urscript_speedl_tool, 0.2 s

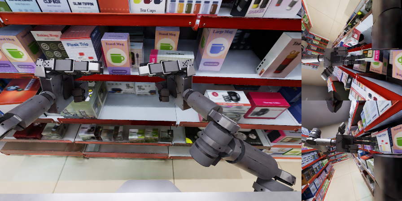R -21 328 393, -97 -9 -23, 18 -89 -42, 162, tips -101 4 163, -213 -171 120, -193 -198 119, -51 -80 42, -35 -101 41. L -183 325 403, 100 3 6, -6 86 51, 168, tips -105 5 160, -204 187 112, -183 212 112, -47 84 40, -29 104 39. Base. Camera 560, 1 75 66, 100 -1 0

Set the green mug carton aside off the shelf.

speedl(in_tool([0.000, 0.000, 0.000, 0.00, 0.00, 0.00]), a=5) # right
rq_move(0) # right
set_thumb([0.000, 0.000, 0.000]) # right
set_index([0.000, 0.000, 0.000]) # right
set_middle([0.000, 0.000, 0.000]) # right
set_ring([0.000, 0.000, 0.000]) # right
set_little([0.000, 0.000, 0.000]) # right
speedl(in_tool([0.000, 0.000, 0.000, 0.00, 0.00, 0.00]), a=5) # left
rq_move(0) # left
set_thumb([0.000, 0.000, 0.000]) # left
set_index([0.000, 0.000, 0.000]) # left
set_middle([0.000, 0.000, 0.000]) # left
set_ring([0.000, 0.000, 0.000]) # left
set_little([0.000, 0.000, 0.000]) # left
set_base([0.046, 0.017, 0.00])
